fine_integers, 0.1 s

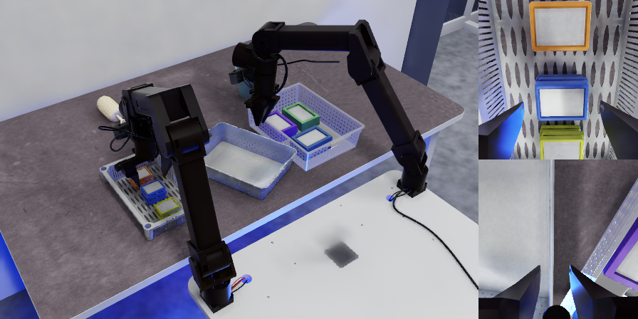R 360 -76 101, -9 16 -98, 40 -90 -18, 27. L 358 269 62, 1 0 -100, 1 -100 0, 70. Camera -592 658 955, 63 -44 -64, -57 -82 0
36001,-7581,10061,-29006,-6127,772,2692,35752,26853,6214,-31400,-126,-127,6972

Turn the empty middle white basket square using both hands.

36059,-7366,10096,-28915,-6141,807,2607,35411,26881,9461,-31415,-164,-46,7052
